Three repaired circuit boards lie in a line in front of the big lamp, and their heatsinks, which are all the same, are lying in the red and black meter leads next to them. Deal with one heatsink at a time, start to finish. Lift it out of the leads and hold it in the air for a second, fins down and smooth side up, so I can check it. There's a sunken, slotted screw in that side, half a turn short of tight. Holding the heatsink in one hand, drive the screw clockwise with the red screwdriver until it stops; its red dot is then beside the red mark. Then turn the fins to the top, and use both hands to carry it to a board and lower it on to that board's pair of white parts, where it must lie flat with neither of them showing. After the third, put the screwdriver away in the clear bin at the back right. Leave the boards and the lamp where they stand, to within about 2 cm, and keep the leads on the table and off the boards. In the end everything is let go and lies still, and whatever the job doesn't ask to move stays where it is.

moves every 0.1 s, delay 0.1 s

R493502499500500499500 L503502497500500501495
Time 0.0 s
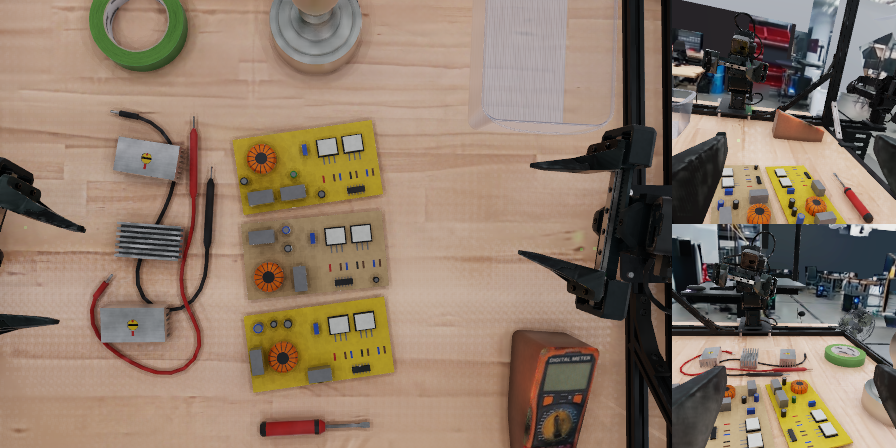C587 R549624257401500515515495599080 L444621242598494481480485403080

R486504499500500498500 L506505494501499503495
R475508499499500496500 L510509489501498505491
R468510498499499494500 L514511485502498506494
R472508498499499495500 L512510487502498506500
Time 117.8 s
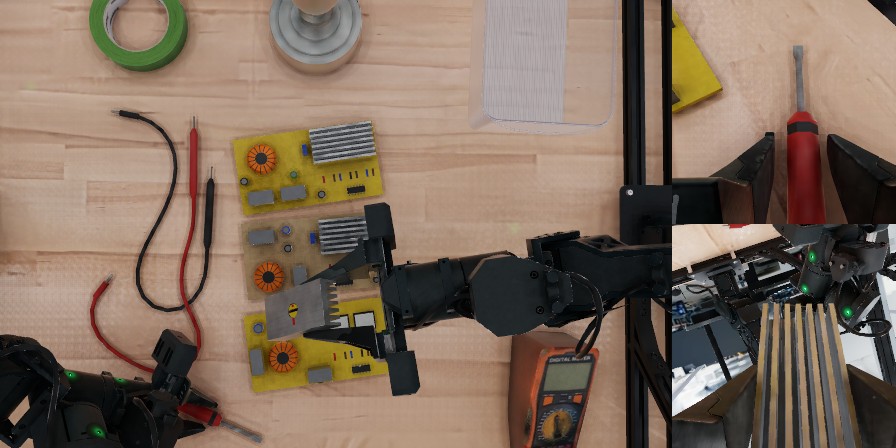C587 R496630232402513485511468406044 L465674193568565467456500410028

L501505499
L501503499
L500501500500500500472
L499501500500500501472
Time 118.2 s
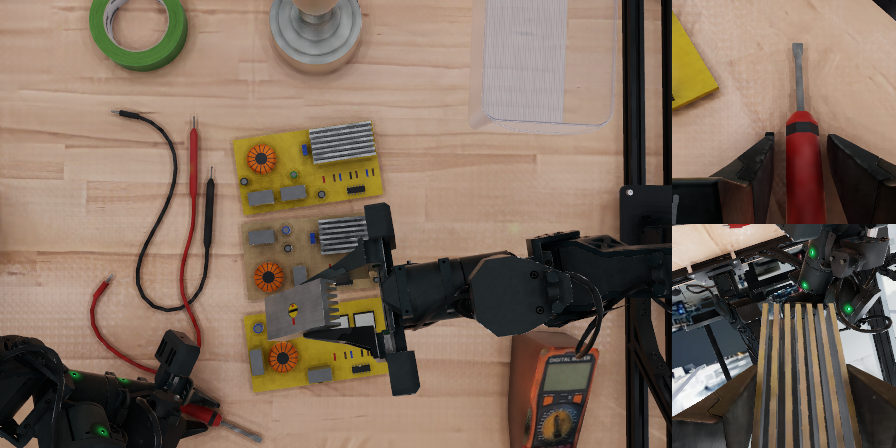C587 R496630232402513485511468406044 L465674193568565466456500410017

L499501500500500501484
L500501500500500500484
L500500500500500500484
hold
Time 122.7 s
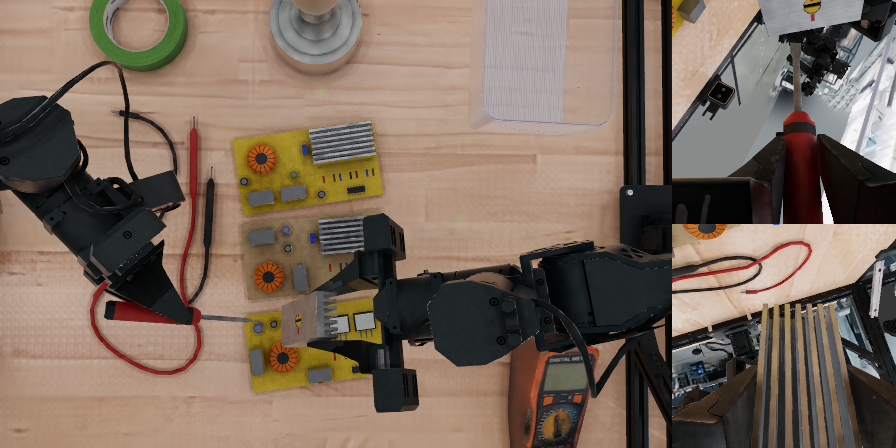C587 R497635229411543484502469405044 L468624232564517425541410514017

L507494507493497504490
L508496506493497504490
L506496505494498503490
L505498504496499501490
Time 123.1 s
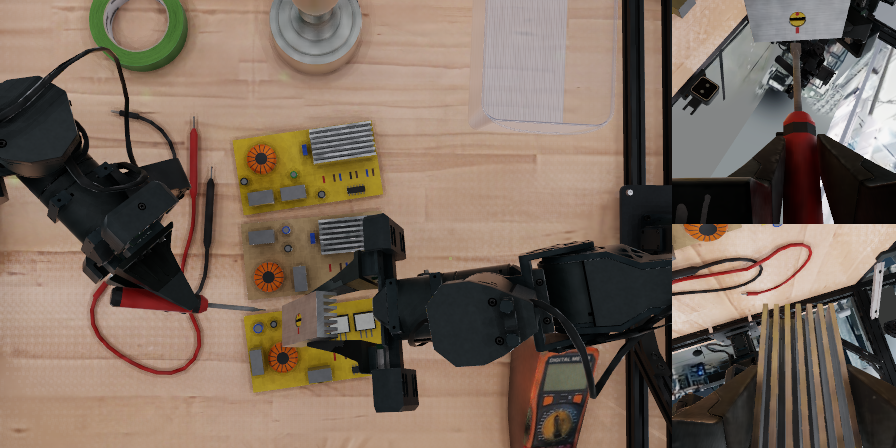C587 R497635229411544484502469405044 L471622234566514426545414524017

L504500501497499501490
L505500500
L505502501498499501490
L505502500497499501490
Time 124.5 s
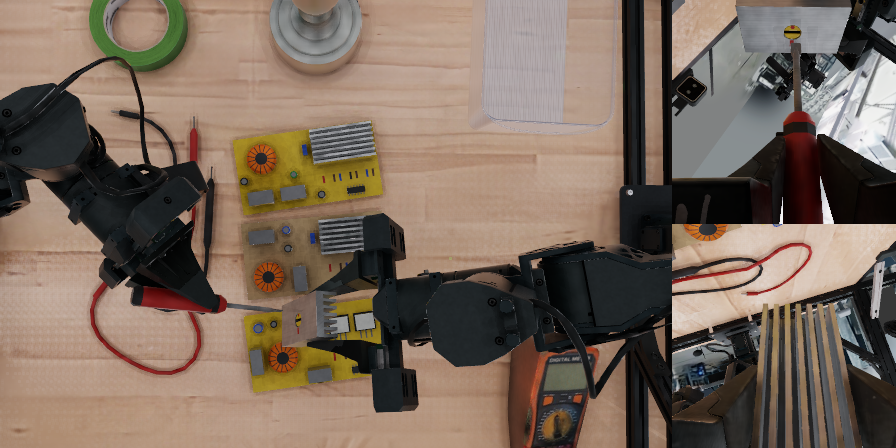C587 R497635229411544484502469405044 L476623233567511427546416529017

L507502496
L505502498
L504502498
L504501498
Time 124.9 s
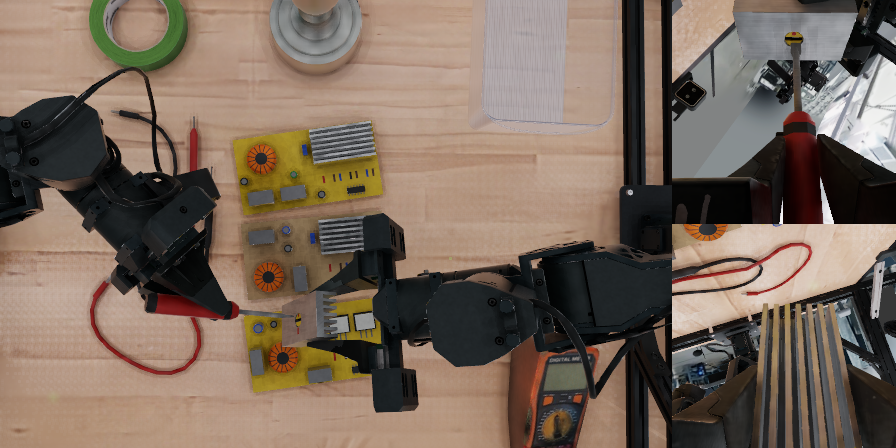C587 R497635229411544484502469405044 L478624232567512427546416528017

L505501499
L504502500
L503502499
L503501500
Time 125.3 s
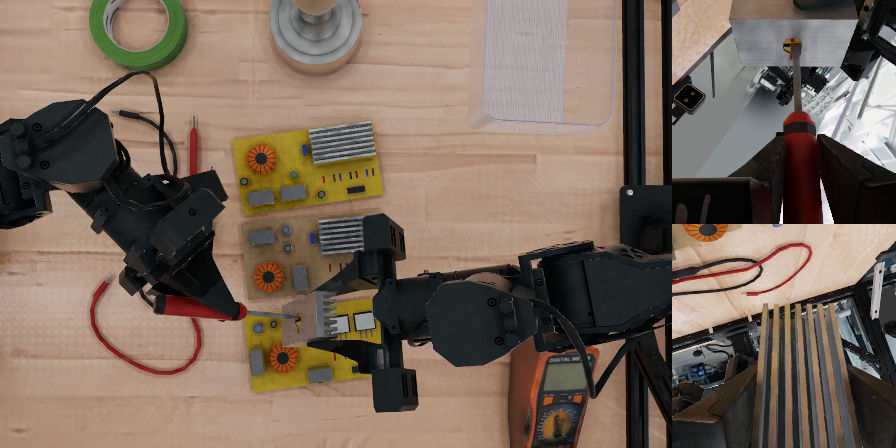C587 R497635229412544484502469405044 L479625231567512427546416528017

hold
hold
R499498500
hold
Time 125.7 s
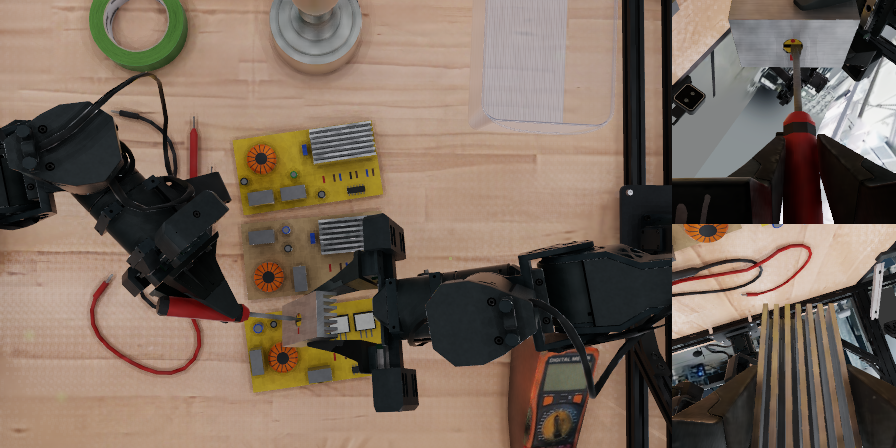C587 R497635229412544484502469405044 L480625231567512426546416528017

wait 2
L499501500505502500490
L500501500509504499490
L500500500515507498490
L500500500517508498490
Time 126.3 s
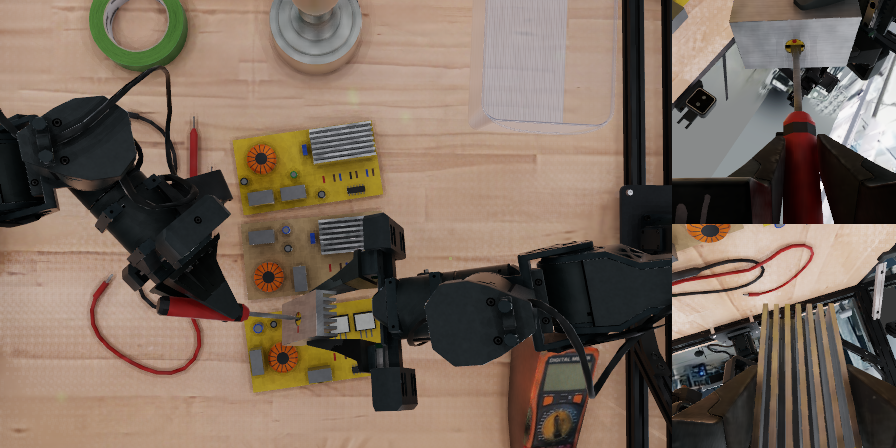C587 R497635229412544484502469405044 L480625231563519425546413516017

L500499500519509497490
L499501500519509497490
L499500500518509498490
L500500500518509497490
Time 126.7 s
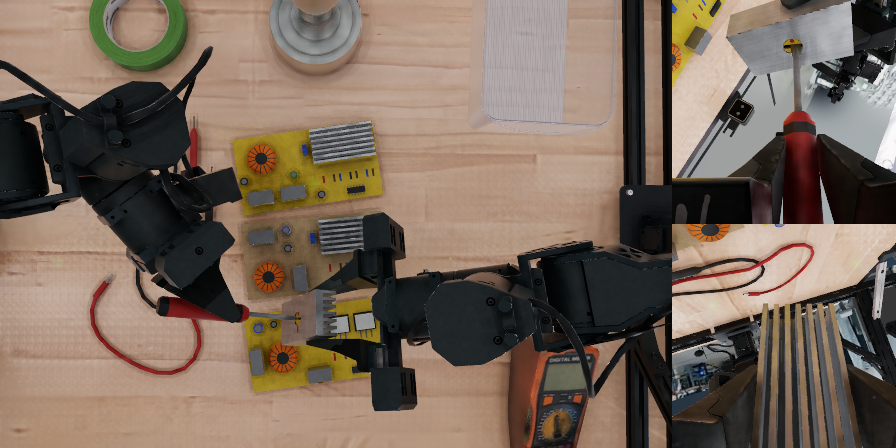C587 R497635230411544485501469405044 L479625231554537425543411487017

L500500500518509498490
L500500500519509497490
L500500500519509497490
L500500500519509498490
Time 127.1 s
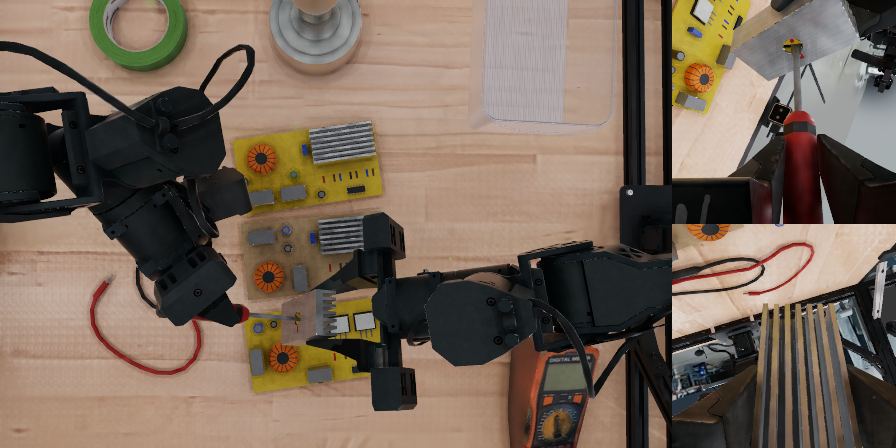C587 R497635229411544485501469405044 L479626231546554430537416460017

L500500501518509498490
L500500501518509497490
L500501501518509497490
L500500501519509498490
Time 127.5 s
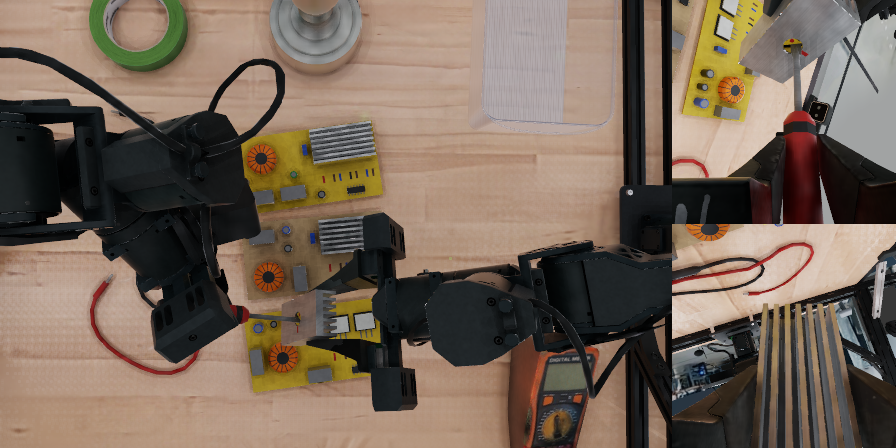C587 R497635229411544484502469405044 L479626231540569439527428436017

L500500501519509498490
L500500501518509498490
L500500501518508497490
L500500501519508497490
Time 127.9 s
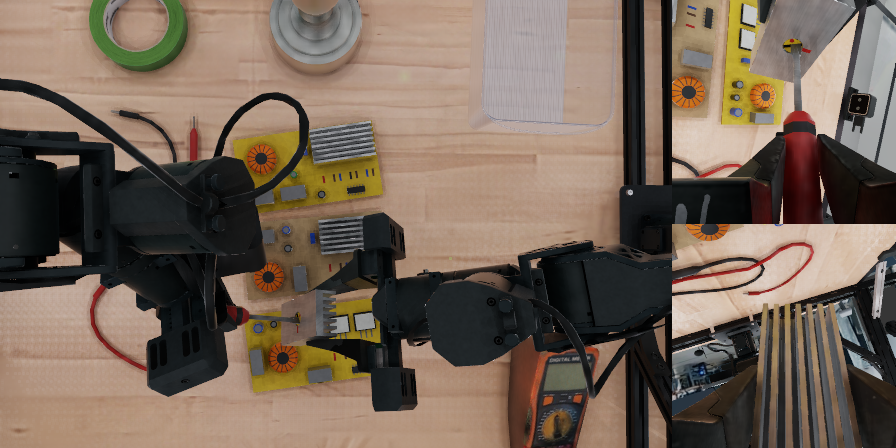C587 R497635229411544484502469405044 L479626231535581454515446417017

L500500500519509498490
L500500501519509498490
L501500501518509497490
L500500500518509497490
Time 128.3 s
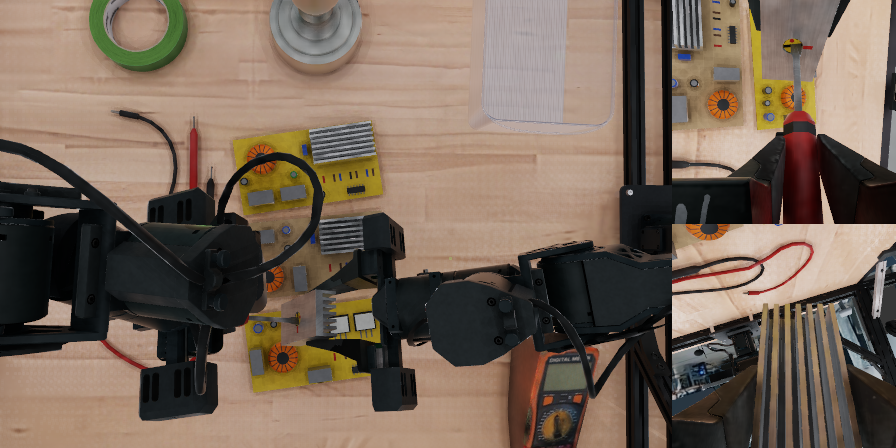C587 R497635229411544484502469405044 L479626231533590472502469405017

L500499501518509497490
L501499501519509498490
L501500501519509498490
L501499501518509497490
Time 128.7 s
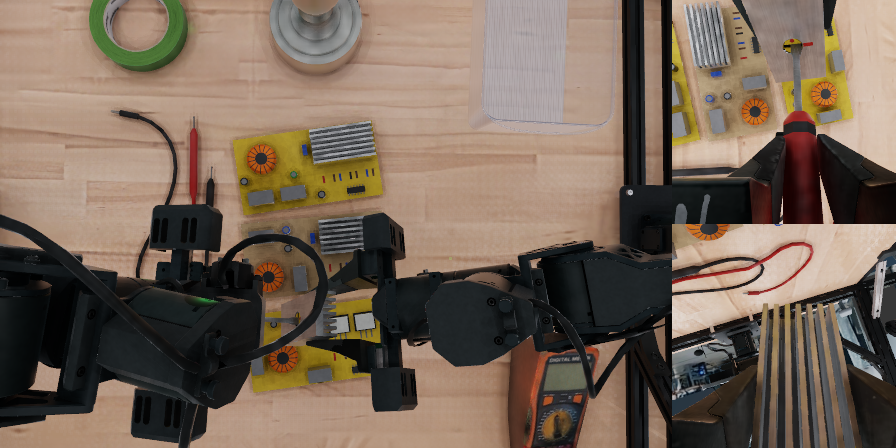C587 R497635229411544484502469405044 L479626231534594491488495401017

L500499500518509497490
L501499500519509497490
L501499501519509497490
L500499501518509497490
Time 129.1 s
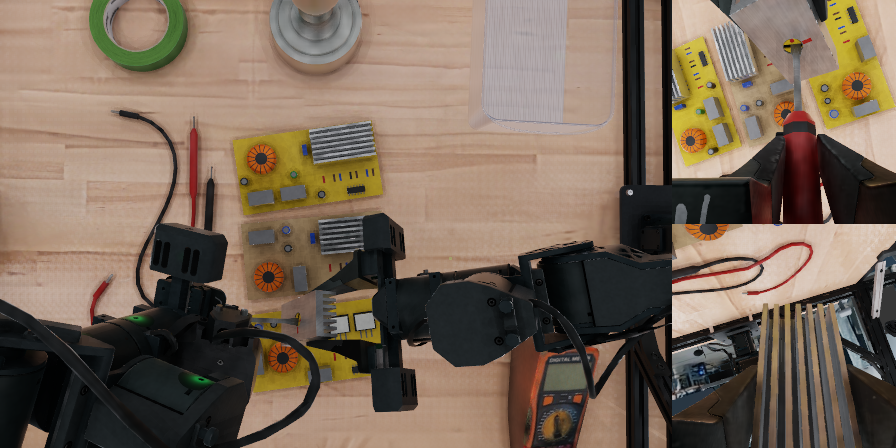C587 R497635229411544484502469405044 L479626231537592510475520405017

L500499501518508498490
L501499501518508497490
L501499500518509497490
L501500501519509498490
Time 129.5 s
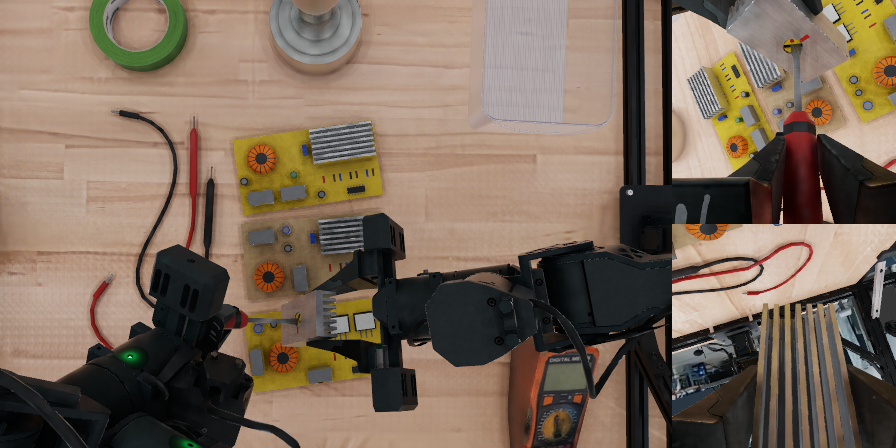C587 R497635229411544484502469405044 L479627231543586527465544417017

L501498501519509497490
L500498501519509497490
L501500501518509497490
L501498500518509497490
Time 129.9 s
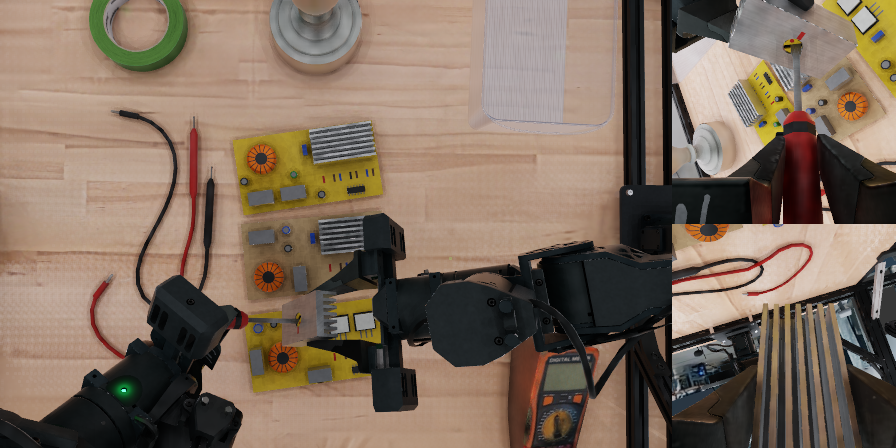C587 R497635229411544484502469405044 L479627231550575542457564436017

L500499500518509498490
L500498500518509497490
L501499500518509497490
L501499500519509497490
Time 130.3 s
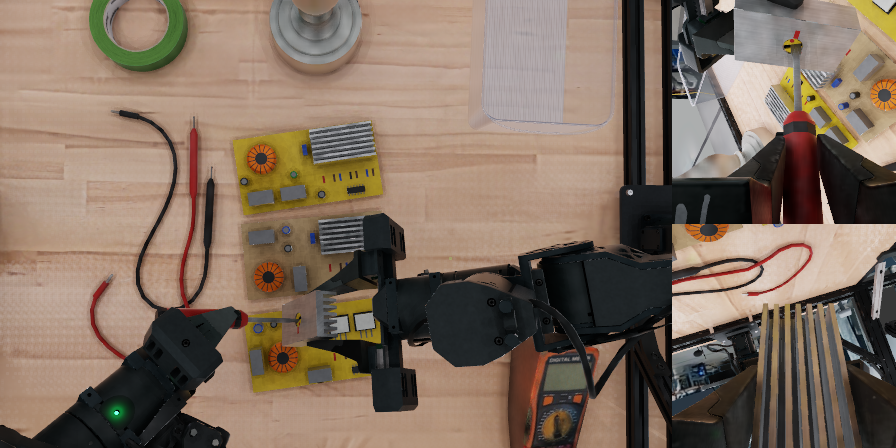C587 R497635229412544484502469405044 L479627232559561552452579461017

L501498499519509497490
L500499500518509498490
L500499500515507498490
L501499500512506498490
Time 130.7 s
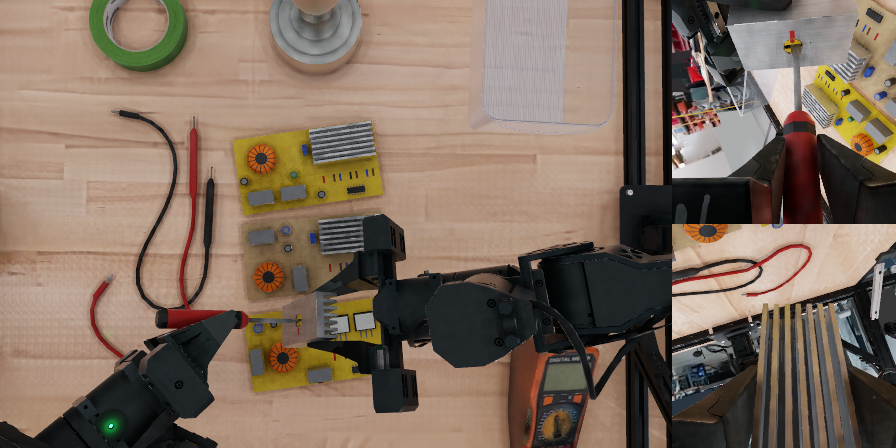C587 R497635229412544484502469405044 L479627232568546557451587488017

L501499500506503498490
hold
hold
hold
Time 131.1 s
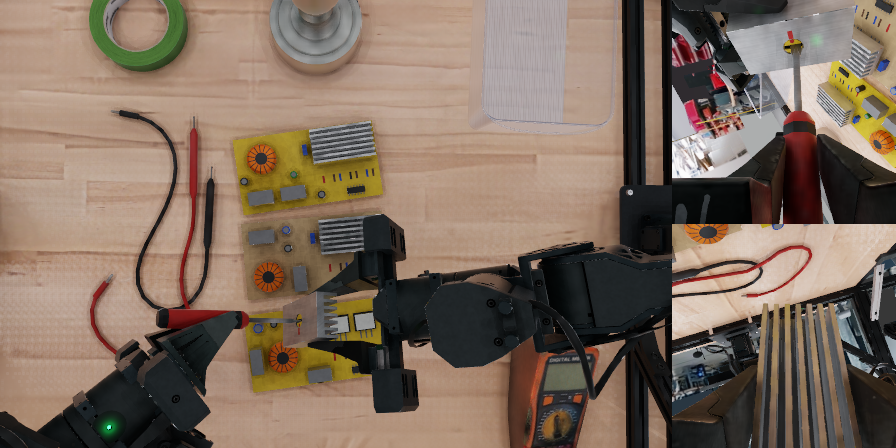C587 R497635229412544484502469405044 L479627232570542558452588494017

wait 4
L499499500497499500490
L499498500495497501490
L493495500490495501490
L488493501486493501490
